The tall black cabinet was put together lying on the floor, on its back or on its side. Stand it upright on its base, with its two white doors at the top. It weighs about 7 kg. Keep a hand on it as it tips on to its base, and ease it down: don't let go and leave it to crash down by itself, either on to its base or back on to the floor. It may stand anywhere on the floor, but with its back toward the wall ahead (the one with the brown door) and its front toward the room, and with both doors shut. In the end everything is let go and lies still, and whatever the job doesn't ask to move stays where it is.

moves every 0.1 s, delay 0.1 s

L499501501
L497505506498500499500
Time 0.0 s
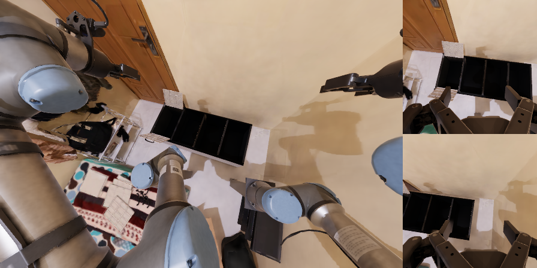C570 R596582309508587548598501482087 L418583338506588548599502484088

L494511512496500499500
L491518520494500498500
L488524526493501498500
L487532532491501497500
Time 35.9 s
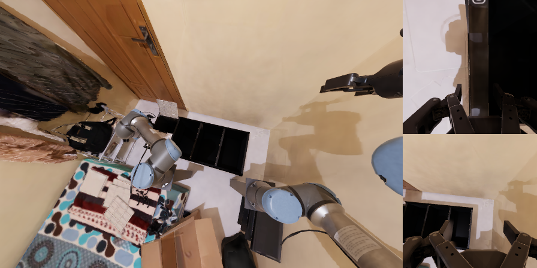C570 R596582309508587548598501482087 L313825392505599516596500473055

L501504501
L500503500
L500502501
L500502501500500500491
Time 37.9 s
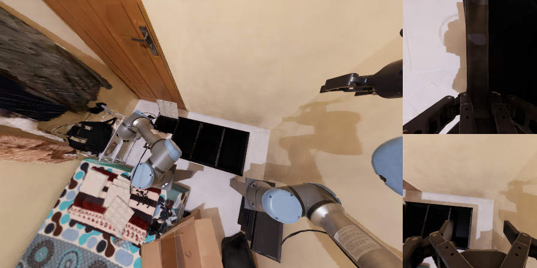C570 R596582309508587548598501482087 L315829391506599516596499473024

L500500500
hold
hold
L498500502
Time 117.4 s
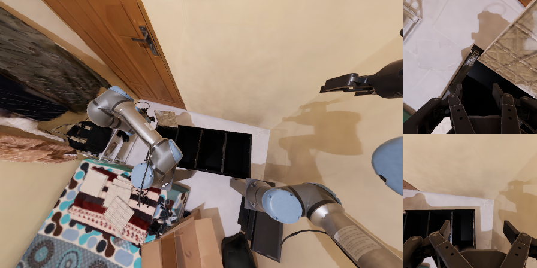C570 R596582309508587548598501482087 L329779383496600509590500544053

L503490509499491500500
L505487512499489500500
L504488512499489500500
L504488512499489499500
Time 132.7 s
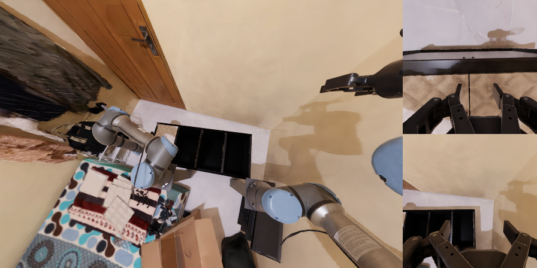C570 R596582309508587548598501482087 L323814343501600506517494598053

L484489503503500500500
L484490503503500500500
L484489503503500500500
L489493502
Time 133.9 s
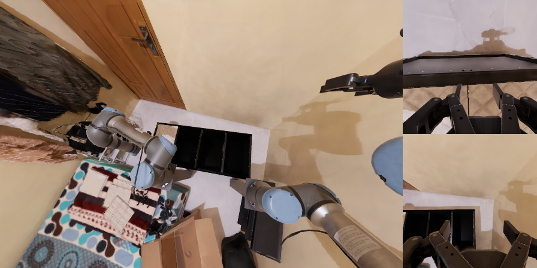C570 R596582309508587548598501482087 L317810344501599510517490598053

L494500500499500497487
L488500501499500495487
L483500502499501494488
L484501502499501494500
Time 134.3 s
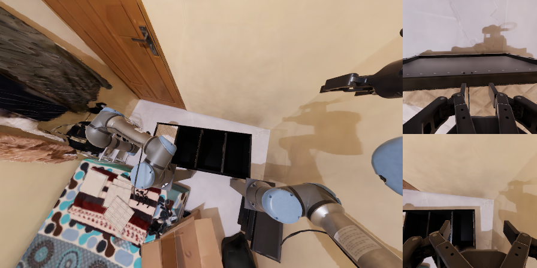C570 R596582309508587548598501482087 L314810344505599509516490598040

L485501502499501494500
L487504500499500493485
L488507499499501493485
L489511498499501492486
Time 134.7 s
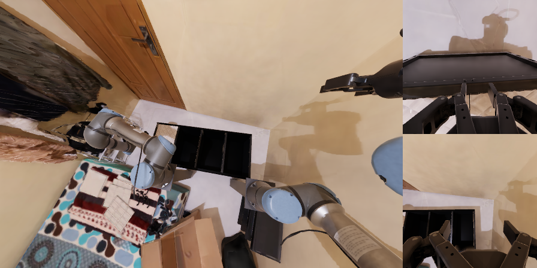C570 R596582309508587548598501482087 L308811344514599508516490598025

L490513497499501492500
L491512497499500493500
L494513496499500493486
L498515496499501493486
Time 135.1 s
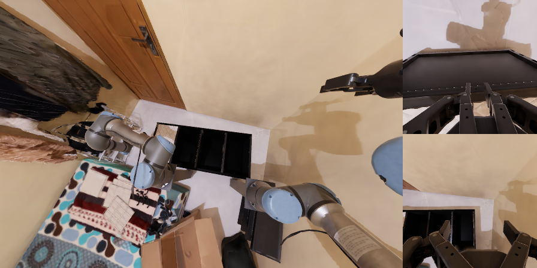C570 R596582309508587548598501482087 L304814344522597507516490598024

L499517495499501493487
L499517496499501493500
L499515496499500493500
L501516496499501493490
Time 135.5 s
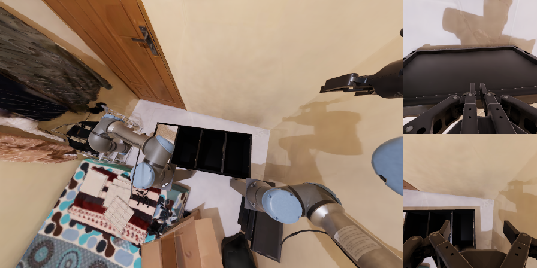C570 R596582309508587548598501482087 L303820342531595505517489598011

L504516495499501493490
L505518495499501493491
L505517495498500493500
L505517496498500494500
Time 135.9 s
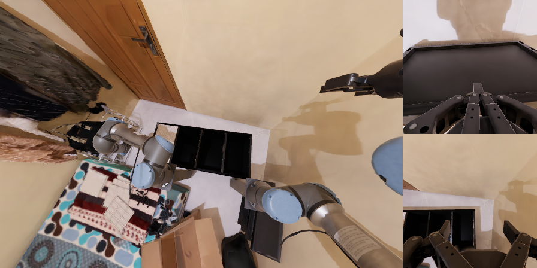C570 R596582309508587548598501482087 L304825341538592503517489598001

L507516496499500496500
L509516496
L510515497
L509515497
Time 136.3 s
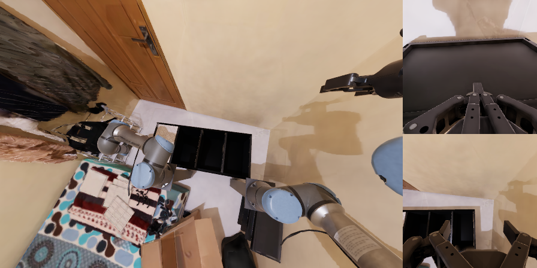C570 R596582309508587548598501482087 L306830339542591502516490598001

L509515497
L509510498
L509505499
L508501499
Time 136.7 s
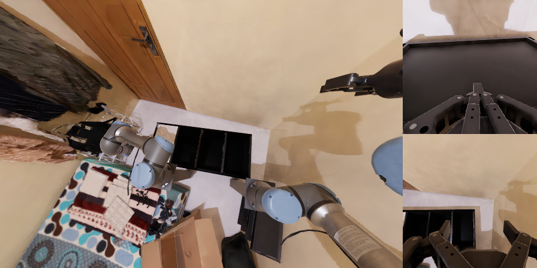C570 R596582309508587548598501482087 L309834338542591502516490598001

L506500500
L505500504
L506500508
L507500513
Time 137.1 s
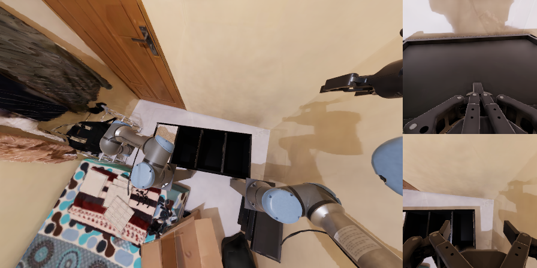C570 R596582309508587548598501482087 L310834339542591502516490598001

L509500514
L509501511
L510502510
L512502512
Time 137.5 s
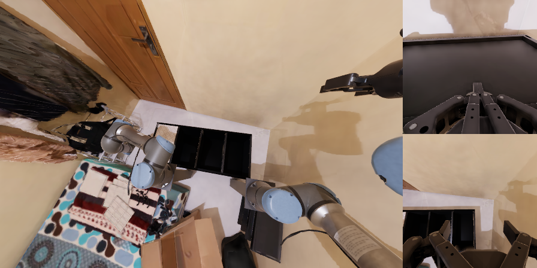C570 R596582309508587548598501482087 L311834343541591503516490598001

L514502514
L516503513
L516504512
L516504512
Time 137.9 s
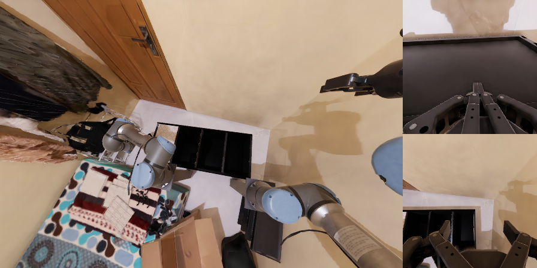C570 R596582309508587548598501482087 L314833348541591503516490598001

L513503509
L513503508
L512503507
L513503508
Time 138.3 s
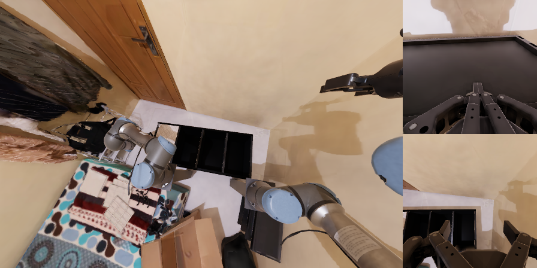C570 R596582309508587548598501482087 L315833351541591503516490598001

L513503507
L512504506
L510504504
L510504504
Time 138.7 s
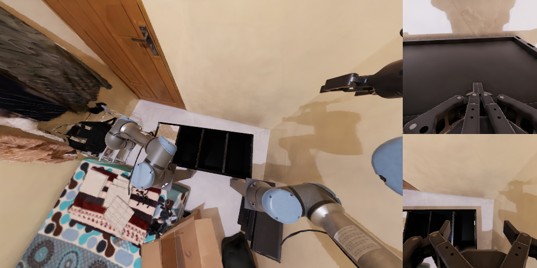C570 R596582309508587548598501482087 L317834354541591503516490598001

L511503503
L511503504
L511503503
L510503504
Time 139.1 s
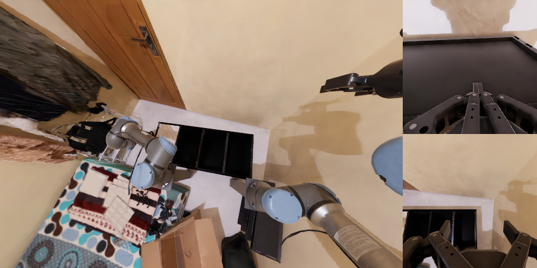C570 R596582309508587548598501482087 L318834356541591503516490598001

L510503503
L510503503
L510503502
L509503502
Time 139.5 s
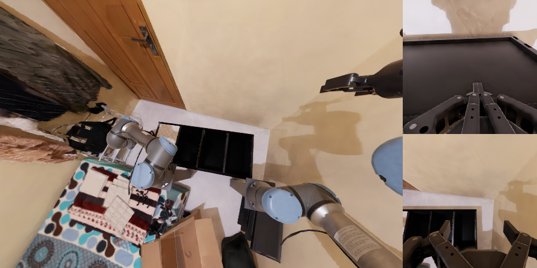C570 R596582309508587548598501482087 L318833357541591503516490598001

L509503502
L508503501
L509503501
L509503501
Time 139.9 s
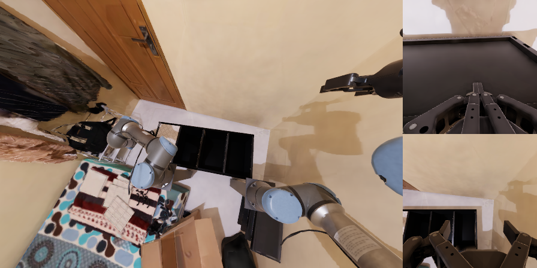C570 R596582309508587548598501482087 L319833358541591503516490598001

L509503501
L509503501
L509503502
L509503502
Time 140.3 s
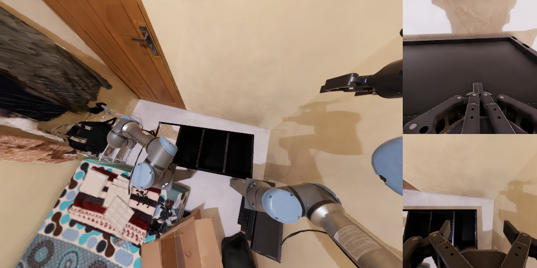C570 R596582309508587548598501482087 L319833358541591503516490598001

L509503502
L509503501
L509504500
L508504499
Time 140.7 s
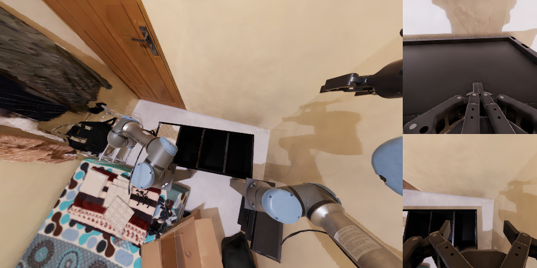C570 R596582309508587548598501482087 L320833359541591503516490598001

L508504499
L508503499
L508503499
L508503499
L508503499
L508503499
L508503499
L508503499
L508503499
L508503499
L508503499
L504498499
L501493500
L497489500
L494488501
L493489501
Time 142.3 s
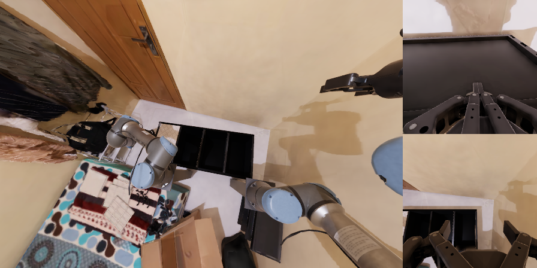C570 R596582309508587548598501482087 L319830360542591502516490598001

L493488502502503500520
L494487501504506501520
L493485502505507501518
L494486502505506501505
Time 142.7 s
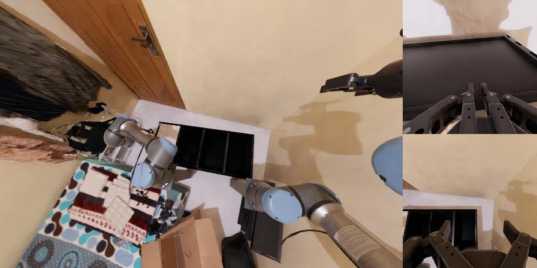C570 R596582309508587548598501482087 L317826360542591503522486597021

L495487502508509502511
L498488501511513503512
L501489500513516504520
L502491501513516504510
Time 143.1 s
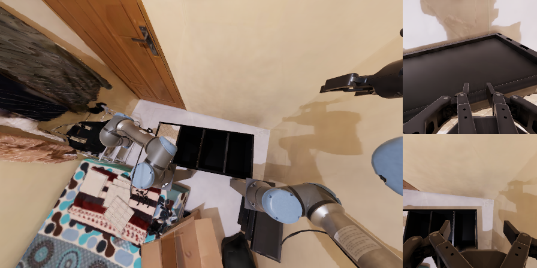C570 R596582309508587548598501482087 L315822360540591508533478592033

L503493500513516504517
L503495501513516503509
L505496500513516503516
L506497500514516504508
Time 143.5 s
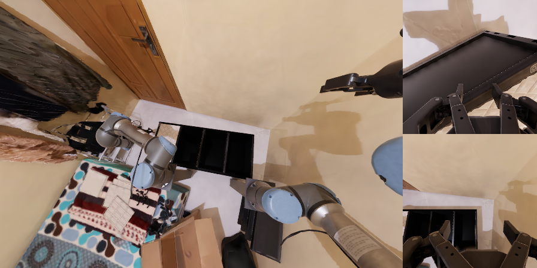C570 R596582309508587548598501482087 L317819361538591516554464576051

L507497499514516504516
L507498500513516504509
L508499500513516503518
L509500500513516504510
